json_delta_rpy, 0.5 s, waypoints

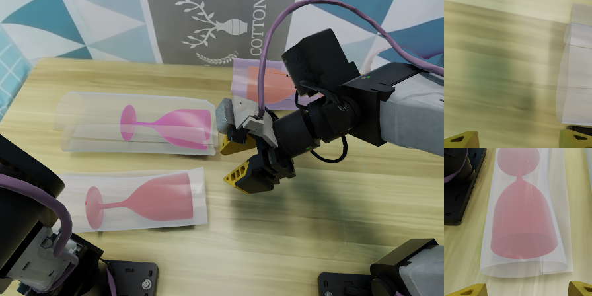R 157 16 142, -14 81 -57, 99 16 -1, 47. L 96 412 154, 19 3 -98, 14 -99 0, 47. Camera -82 1 551, 54 6 -84, 6 -100 -3

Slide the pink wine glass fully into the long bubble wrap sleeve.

{"done": true}
